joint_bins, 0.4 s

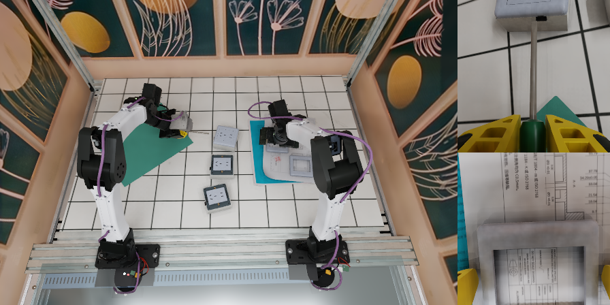R joints 17 112 71 -30 8 20, 415 -221 20, 36 -5 -93, -12 -99 1, 92. L joints -9 120 91 -43 35 87, 437 140 72, 15 -61 -78, -96 11 -27, 18. Camera -142 -20 933, 49 -1 -87, -2 -100 0

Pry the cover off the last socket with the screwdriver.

141 131 181 74 122 148 240 128 128 128 128 128 128 0
